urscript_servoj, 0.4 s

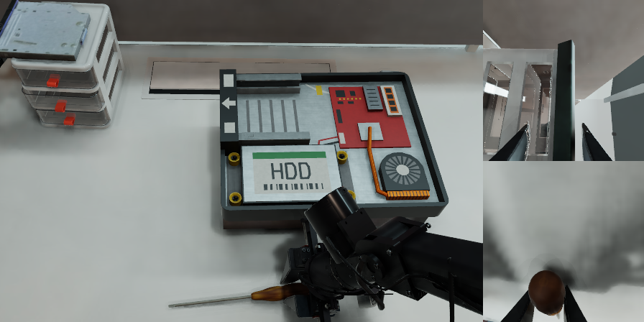R joints 34 90 43 -22 -16 120, 230 -83 16, 10 42 -90, -98 -9 -15, 23. L joints 24 145 111 33 74 -90, 609 395 155, 65 -76 -2, 5 2 100, 44. Camera -11 -3 701, 57 -1 -82, 0 -100 2
servoj([0.6013, 1.5770, 0.7521, -0.3844, -0.2845, 2.0933]) # right
rq_move(187) # right
servoj([0.4177, 2.5315, 1.9383, 0.5845, 1.2895, -1.5732]) # left
rq_move(127) # left

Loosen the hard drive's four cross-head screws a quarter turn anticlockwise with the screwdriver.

servoj([0.5662, 1.4126, 0.9266, -0.7265, -0.2646, 1.9522]) # right
rq_move(255) # right
servoj([0.4900, 2.2932, 1.6146, 0.5300, 1.3530, -1.3175]) # left
